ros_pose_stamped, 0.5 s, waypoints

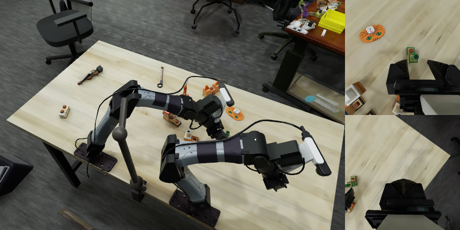R 130 -479 234, 31 -41 -86, -81 -59 -1, 0. L 342 -233 89, 36 -58 -73, -78 -61 10, 65. Camera -382 -345 1064, 56 29 -78, 47 -88 0
right_pose: {position: {x: 0.1303, y: -0.4788, z: 0.2335}, orientation: {x: 0.859, y: -0.437, z: 0.239, w: 0.117}}
right_gripper: {position: 0.0000}
left_pose: {position: {x: 0.3422, y: -0.2330, z: 0.0885}, orientation: {x: 0.843, y: -0.389, z: 0.310, w: 0.203}}
left_gripper: {position: 0.0650}

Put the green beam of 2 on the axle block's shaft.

right_pose: {position: {x: 0.1268, y: -0.4794, z: 0.2303}, orientation: {x: 0.857, y: -0.444, z: 0.232, w: 0.121}}
left_pose: {position: {x: 0.3581, y: -0.2430, z: 0.0657}, orientation: {x: 0.832, y: -0.397, z: 0.352, w: 0.165}}
left_gripper: {position: 0.0651}
